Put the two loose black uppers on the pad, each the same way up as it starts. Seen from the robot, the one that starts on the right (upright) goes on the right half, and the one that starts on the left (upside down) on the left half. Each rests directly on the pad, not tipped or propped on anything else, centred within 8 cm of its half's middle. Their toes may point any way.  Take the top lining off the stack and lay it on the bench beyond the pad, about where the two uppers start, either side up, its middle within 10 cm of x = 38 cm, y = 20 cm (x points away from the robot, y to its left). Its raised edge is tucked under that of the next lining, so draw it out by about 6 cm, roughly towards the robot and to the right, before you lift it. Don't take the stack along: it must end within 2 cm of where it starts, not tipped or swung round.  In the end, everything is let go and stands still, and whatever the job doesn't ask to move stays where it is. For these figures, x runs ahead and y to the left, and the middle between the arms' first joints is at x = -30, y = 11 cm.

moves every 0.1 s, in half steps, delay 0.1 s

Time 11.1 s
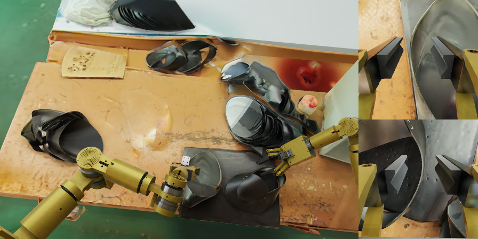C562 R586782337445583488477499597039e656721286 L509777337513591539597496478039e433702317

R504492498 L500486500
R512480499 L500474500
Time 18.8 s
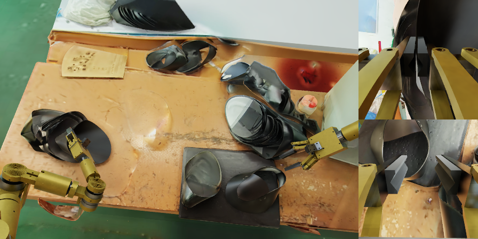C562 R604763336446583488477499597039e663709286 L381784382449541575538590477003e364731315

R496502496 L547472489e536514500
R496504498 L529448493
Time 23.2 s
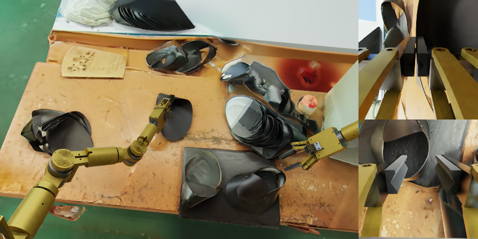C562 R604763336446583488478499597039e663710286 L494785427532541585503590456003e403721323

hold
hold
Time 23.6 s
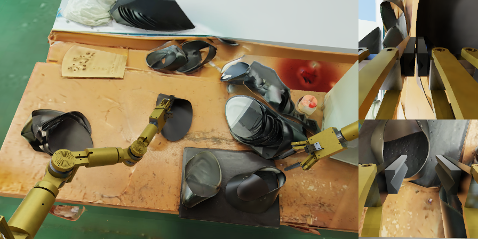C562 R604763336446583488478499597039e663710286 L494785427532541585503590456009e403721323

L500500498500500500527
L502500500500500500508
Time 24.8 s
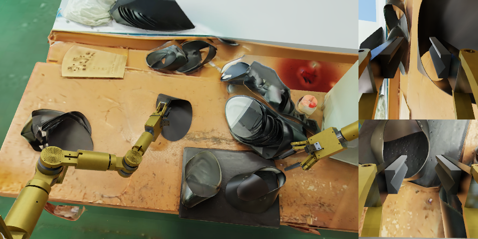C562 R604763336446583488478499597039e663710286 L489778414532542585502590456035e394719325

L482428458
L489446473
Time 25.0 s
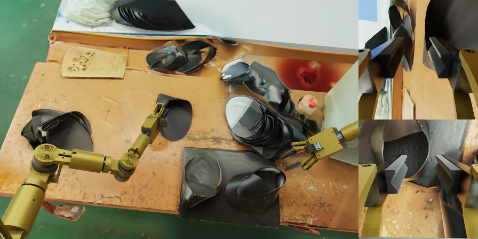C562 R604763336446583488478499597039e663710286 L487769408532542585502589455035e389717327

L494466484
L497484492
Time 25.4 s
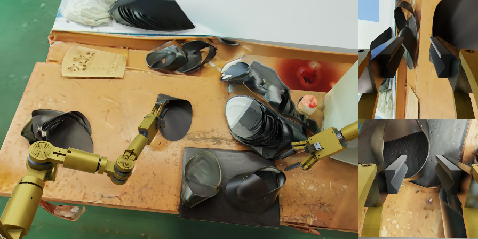C562 R604763336446583488478499597039e663710286 L486765405532542585502589455035e388715328

hold
hold
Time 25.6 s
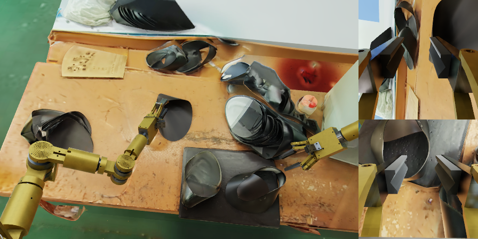C562 R604763336446583488478499597039e663710286 L486764405532542585502589455035e388715328

hold
hold
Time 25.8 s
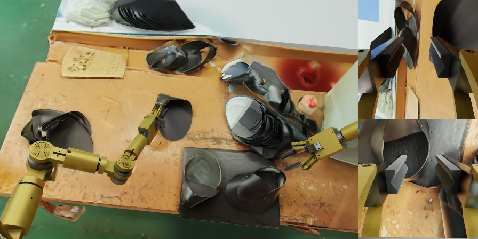C562 R604763336446583488478499597039e663710286 L486764405532542585502589455035e388715328

hold
hold
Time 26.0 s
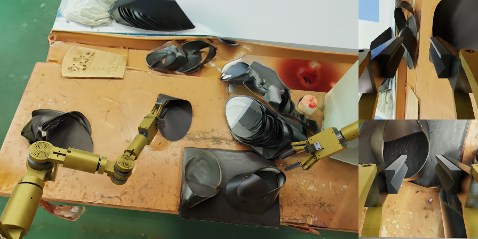C562 R604763336446583488478499597039e663710286 L486764405532542585502589455035e388715328

hold
hold
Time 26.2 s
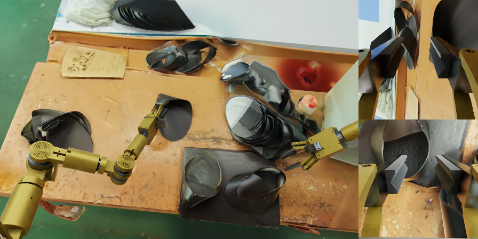C562 R604763336446583488478499597039e663710286 L486764405532542585502589455035e388715328

hold
hold
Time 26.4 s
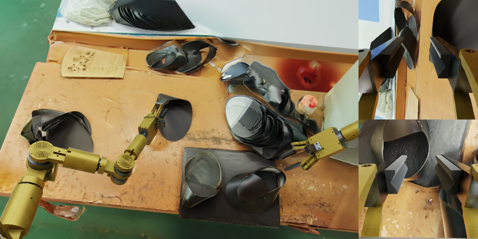C562 R604763336446583488478499597039e663710286 L486764405532542585502589455035e388715328

hold
hold
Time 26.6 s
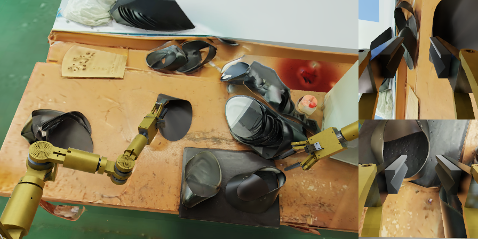C562 R604763336446583488478499597039e663710286 L486764405532542585502589455035e388715328

done
